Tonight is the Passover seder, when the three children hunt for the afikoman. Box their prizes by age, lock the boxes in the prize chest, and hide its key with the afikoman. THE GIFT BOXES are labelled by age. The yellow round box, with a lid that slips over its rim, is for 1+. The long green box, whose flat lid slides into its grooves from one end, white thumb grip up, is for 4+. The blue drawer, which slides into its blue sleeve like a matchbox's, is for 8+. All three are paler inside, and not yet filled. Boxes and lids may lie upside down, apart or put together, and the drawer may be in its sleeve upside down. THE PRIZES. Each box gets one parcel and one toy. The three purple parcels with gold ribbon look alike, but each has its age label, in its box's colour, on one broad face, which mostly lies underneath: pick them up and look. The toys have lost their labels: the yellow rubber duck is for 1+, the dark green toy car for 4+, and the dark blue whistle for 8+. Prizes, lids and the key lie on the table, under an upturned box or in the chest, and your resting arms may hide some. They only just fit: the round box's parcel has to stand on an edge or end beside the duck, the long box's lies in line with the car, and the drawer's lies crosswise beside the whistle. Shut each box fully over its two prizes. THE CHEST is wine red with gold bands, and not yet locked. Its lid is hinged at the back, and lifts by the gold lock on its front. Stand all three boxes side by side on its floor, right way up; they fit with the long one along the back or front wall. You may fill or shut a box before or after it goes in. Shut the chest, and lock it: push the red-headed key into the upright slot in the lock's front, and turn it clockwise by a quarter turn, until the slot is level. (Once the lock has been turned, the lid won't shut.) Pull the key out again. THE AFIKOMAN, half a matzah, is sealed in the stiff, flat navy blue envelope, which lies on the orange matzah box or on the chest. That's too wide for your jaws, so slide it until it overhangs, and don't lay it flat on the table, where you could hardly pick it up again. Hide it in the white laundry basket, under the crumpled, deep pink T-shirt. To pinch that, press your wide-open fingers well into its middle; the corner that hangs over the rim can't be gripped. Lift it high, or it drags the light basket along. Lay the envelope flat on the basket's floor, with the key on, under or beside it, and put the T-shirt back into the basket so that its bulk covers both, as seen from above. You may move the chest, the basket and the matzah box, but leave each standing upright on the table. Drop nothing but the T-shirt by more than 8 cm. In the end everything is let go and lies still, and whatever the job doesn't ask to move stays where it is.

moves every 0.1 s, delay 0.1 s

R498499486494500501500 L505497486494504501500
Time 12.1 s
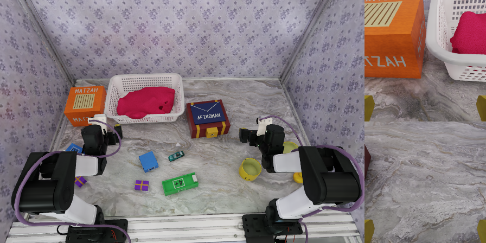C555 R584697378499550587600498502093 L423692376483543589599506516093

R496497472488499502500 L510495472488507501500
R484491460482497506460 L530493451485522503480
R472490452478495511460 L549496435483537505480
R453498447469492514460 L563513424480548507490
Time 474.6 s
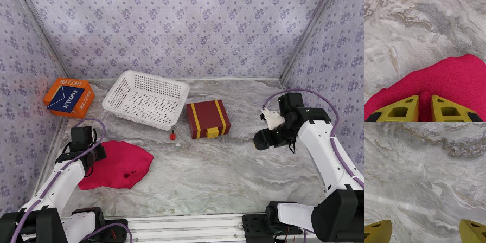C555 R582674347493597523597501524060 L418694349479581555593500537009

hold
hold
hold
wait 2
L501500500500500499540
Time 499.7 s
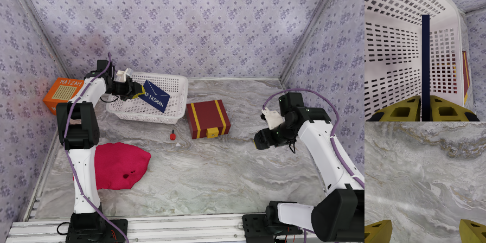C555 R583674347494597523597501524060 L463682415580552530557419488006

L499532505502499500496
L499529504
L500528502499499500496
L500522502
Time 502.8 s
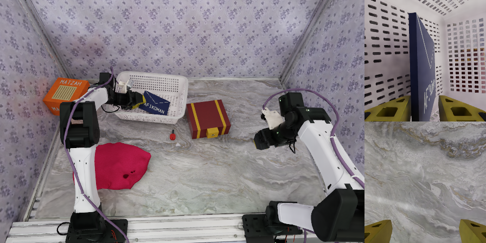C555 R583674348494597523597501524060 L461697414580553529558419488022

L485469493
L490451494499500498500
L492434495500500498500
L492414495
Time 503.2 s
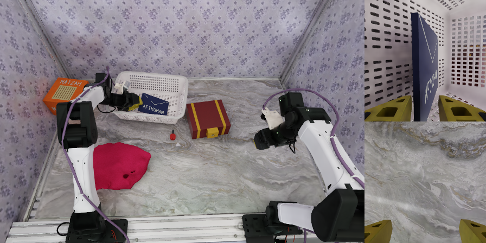C555 R583674348494597523597501524060 L457695411579555526558419495022

L490400494503501498500
L488401496507501498500
L488411497509500498500
L491440492505500498500
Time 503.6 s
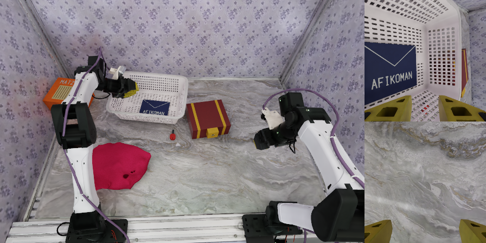C555 R583674348494597523597501524060 L456677414579555528559419492022

L495460489502500497500
L497471489501501497500
L497473491502501497500
L497472492503501498500
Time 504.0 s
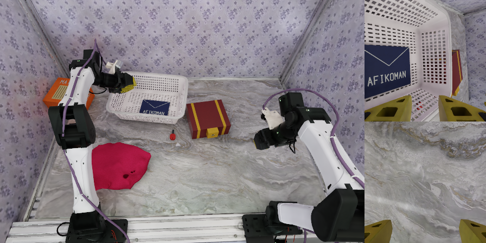C555 R583674348494597523597501524060 L454669414579555529559420491022

L496472494504501498500
L497474496505500498500
L498478496504500498500
L500484497503500499500
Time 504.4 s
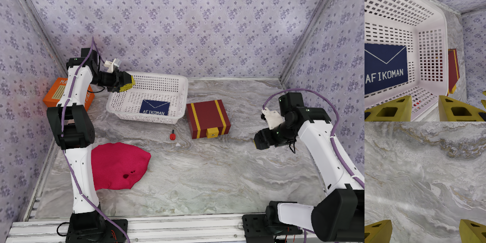C555 R583674348494597523597501524060 L454665413579553530558419490022

L501493498
L501502499
L500506500
L500506501
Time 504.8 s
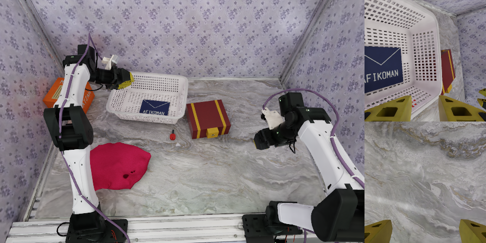C555 R583674348494597523597501524060 L454661412580552531557419487022

L500505500
L500505500
L500506500
L500505500
L500505500
L500504501
L500504501
L483507504503497507534
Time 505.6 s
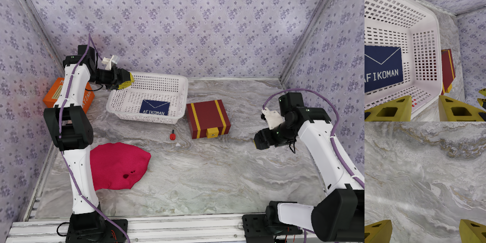C555 R583674348494597523597501524060 L454661412580552531557419488022

L466511507506495514534
L444513510509490521517
L428509513512487526500
L422505514514486528500
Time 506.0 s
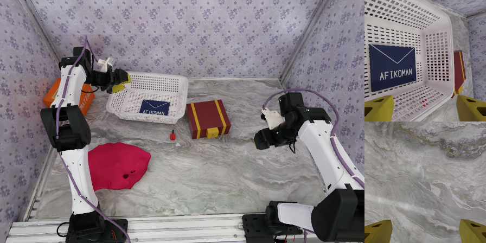C555 R583674348494597523597501524060 L445666412573559534565424490056

L421497516516486530500
L422494517516487531500
L422494517515486532500
L421495517513485532500
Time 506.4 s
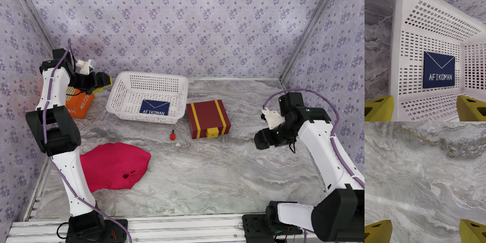C555 R583674348494597523597501524060 L422670414553571547582442495056

L419495516512484532500
L417493517511484533500
L416491516511483533500
L416490516510483533500
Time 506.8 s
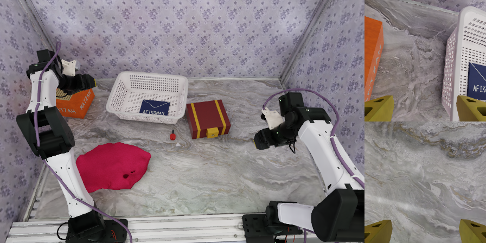C555 R583674348494597523597501524060 L401673415527579556593465505056

L416491516508482532500
L422495517507484529500
L428500521507485526500
L447511526506489518500
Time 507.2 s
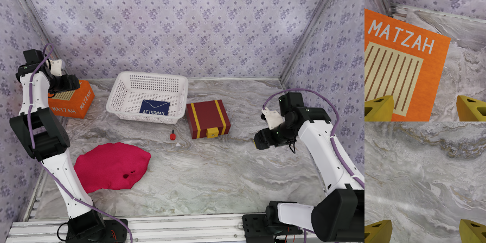C555 R583674348494597523597501524060 L381672416500580560598488517056

L465525528503493512500
L477523523502495508500
L482513518503496507500
L485500515504496507500
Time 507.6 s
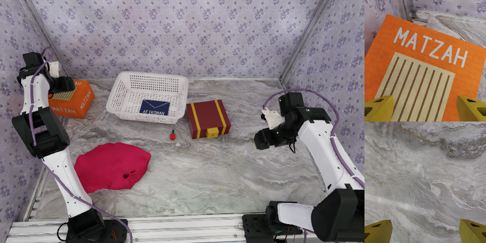C555 R583674348494597523597501524060 L374679419492580559598494521056

L486494515506497507500
L486495514505497507500
L487497513505497507500
L488498512504497506500
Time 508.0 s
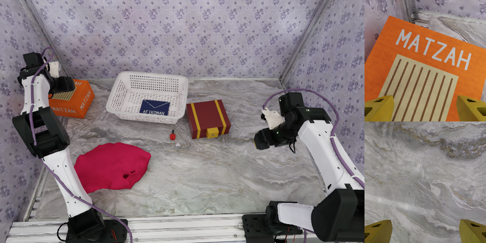C555 R583674348494597523597501524060 L373679420491580560598495521056

L492501508502498504500
L495503505
L498502501
hold
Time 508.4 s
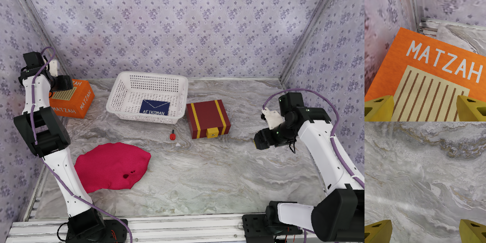C555 R583674348494597523597501524060 L370679422485577562597500524056

hold
L501498500
L501498500
hold
hold
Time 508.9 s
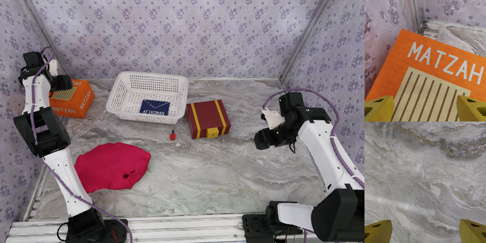C555 R583674348494597523597501524060 L369678423484577562597500524056

L502501499
L502502499
L501501499
L503507501501500500500
L505512503502500500500
L507519502
L509518501
L508510502503500500500
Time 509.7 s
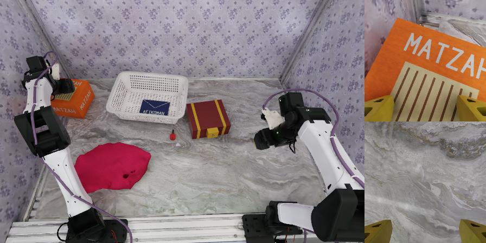C555 R583674348494597523597501524060 L369684422485577561597500524056

L509509501
L516510497500499499500
L523510494498498498500
L529510492496498498500
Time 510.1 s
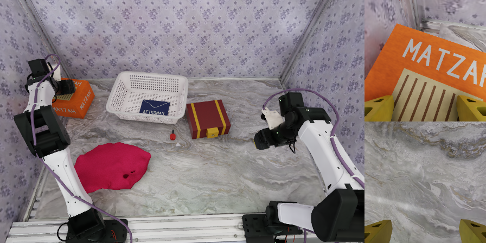C555 R583674348494597523597501524060 L369685424483573566597501524056

L535511492495499497500
L538511490494500496500
L538511489494500495500
L536511488494499495500
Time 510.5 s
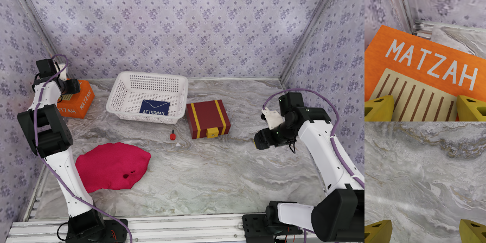C555 R583674348494597523597501524060 L374685425482572566597502524056

L536512487494499496500
L536512486494499496500
L536511486494499496500
L536512486494500496500
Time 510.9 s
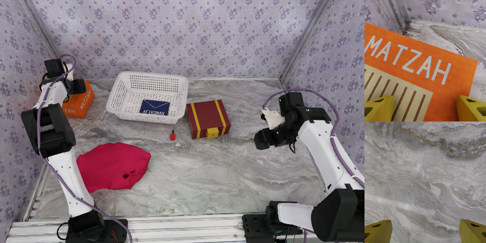C555 R583674348494597523597501524060 L382685426482573566597502524056

L535512486494500496500
L528511485494500495500
L522511486494500494500
L517506484493500494500
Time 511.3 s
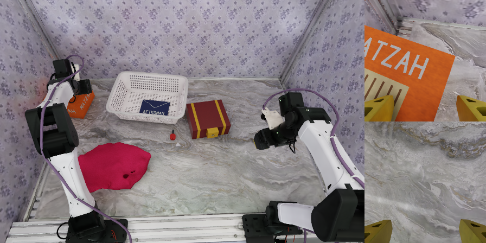C555 R583674348494597523597501524060 L387685426481573566597504524056

L515501482492500494500
L515495481492500493500
L515489481492500494500
L516476477493500494500
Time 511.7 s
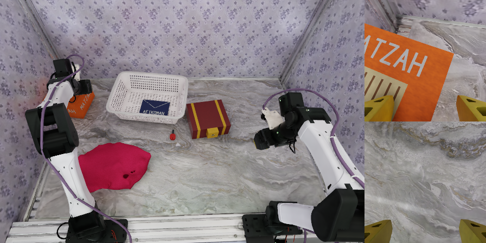C555 R583674348494597523597501524060 L388685425481574564597504524056

L517462474495500494500
L517452476498500495500
L516442481503500497500
L514448489505500497500
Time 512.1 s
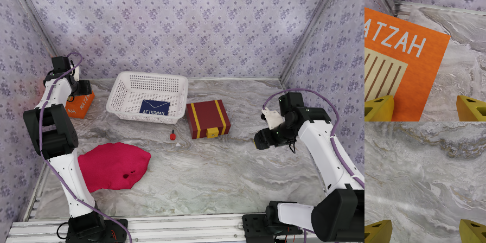C555 R583674348494597523597501524060 L389684420483579558597503524056

L513460492505500497500
L512472494503500497500
L512479493502500496500
L512479494502500497500
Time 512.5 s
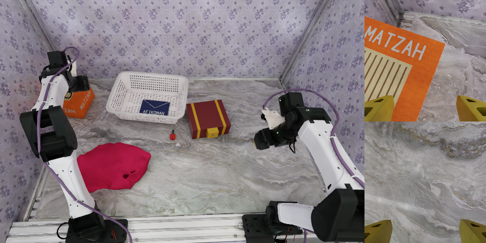C555 R583674348494597523597501524060 L390676419483578560597503524056

L511478495503500497500
L510478496503500497500
L507481498503500498500
L503490499
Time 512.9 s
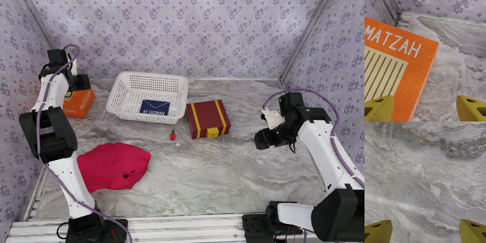C555 R583674348494597523597501524060 L392672418484578561597501524056

hold
L500505500
L500505500
L499505500
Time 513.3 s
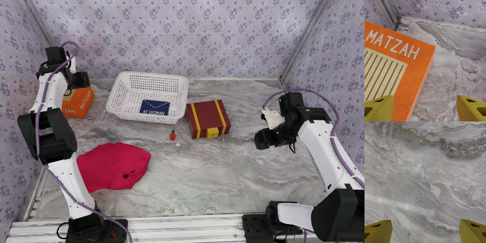C555 R583674348494597523597501524060 L393669417485577562597500524056

L499504501
L499504501
L499504501
L499504501
L499504501
L499504501
L491501501507498502460
L483497501514496504460
L474499493518494505464
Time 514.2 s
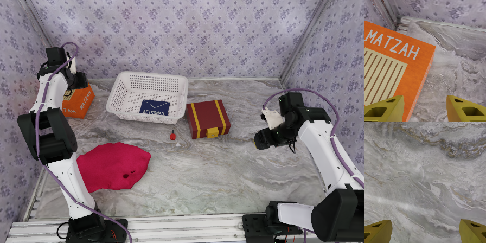C555 R583674348494597523597501524060 L393671417484577562597500524027

L468488489522493506484
L460478487526491507500
L457474487528490508500
L460477486528491509500
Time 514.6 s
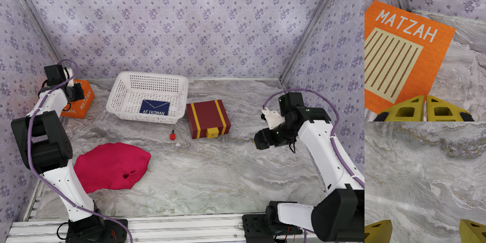C555 R583674348494597523597501524060 L387678410479570568595500530000

L462481485527491509500
L462483483527492509500
L462481482527491510500
L462480481526492511500
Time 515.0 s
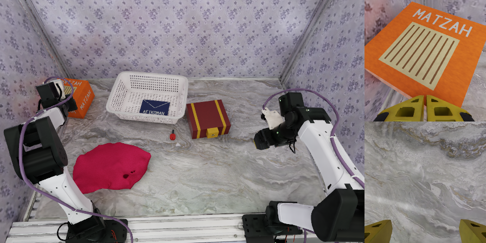C555 R583674348494597523597501524060 L377682402469557576593500538000

L464478480526492511500
L468485484523493511500
L471494488520494509500
L478510497515496507500
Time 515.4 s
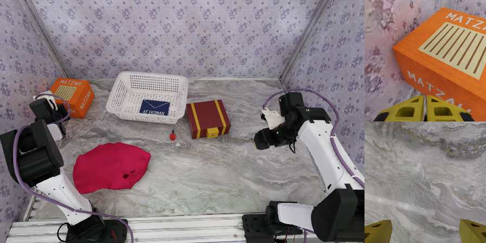C555 R583674348494597523597501524060 L368684395459542581589500545000

L483530503508497504500
L488543504503498501500
L489542505501498500500
L488526508503498501500
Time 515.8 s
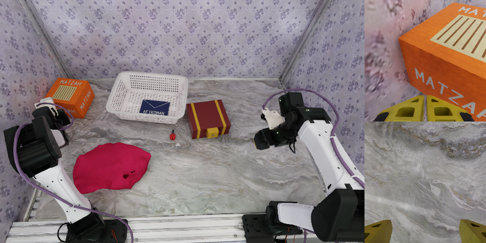C555 R583674348494597523597501524060 L364694396457538582588501547000

L486512512504498501500
L485501515505498502500
L485499515505498502500
L486504514504498502500
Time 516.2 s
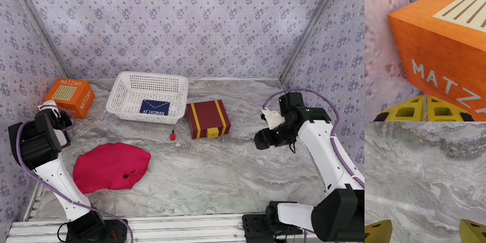C555 R583674348494597523597501524060 L362700400457538582588500547000

L486509512503498501500
L492510511502497500500
L498507511502497500500
L504505511501497500500
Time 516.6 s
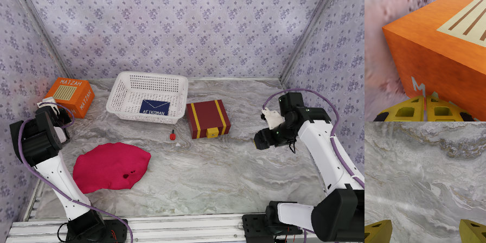C555 R583674348494597523597501524060 L359701404456536582588500547000

L509505513501497500500
L514505516
L519506517
L521508517
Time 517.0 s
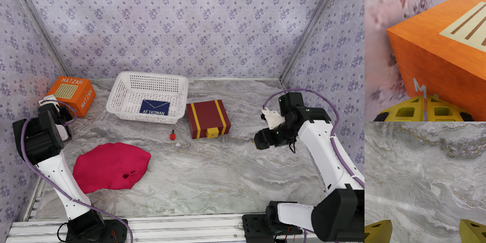C555 R583674348494597523597501524060 L360700407454535581587500549000

L522509516
L521510516
L521510515
L522510516
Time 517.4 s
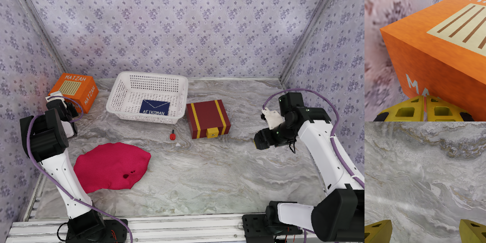C555 R583674348494597523597501524060 L365699412453534581587500550000

L522511515
L523511516
L523511516
L522510515
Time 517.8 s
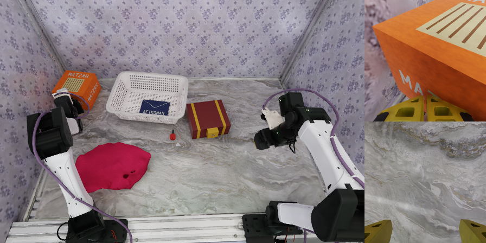C555 R583674348494597523597501524060 L370699416453534581587500550000

L522510515
L520503502500501499500
L519496490
L519488477
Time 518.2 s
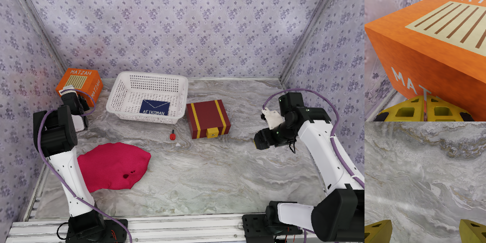C555 R583674348494597523597501524060 L375699420454534582587500549000

L519474468
L514459471504499501500
L510455477506499502500
L506471485504498501500
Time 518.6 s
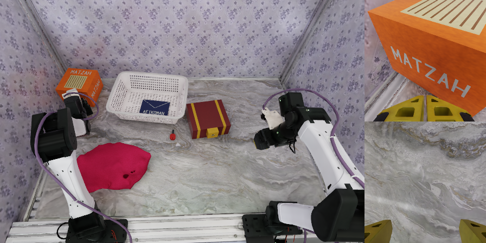C555 R583674348494597523597501524060 L383696412456537582588500547000

L503489488
L501500491
L500502491
L499500492
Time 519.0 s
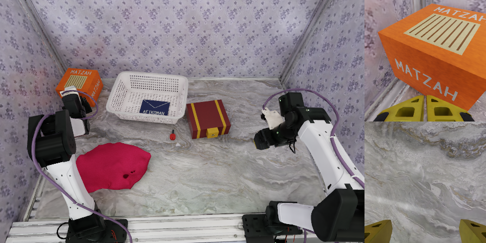C555 R583674348494597523597501524060 L384691411457535583589500546000

L499499492
L499497493
L498493496502498501500
L497492499502498501500
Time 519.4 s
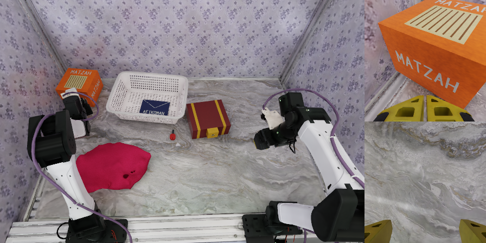C555 R583674348494597523597501524060 L385692409456537582588500547000

L497494500
L498497500
L499498501
L499498501
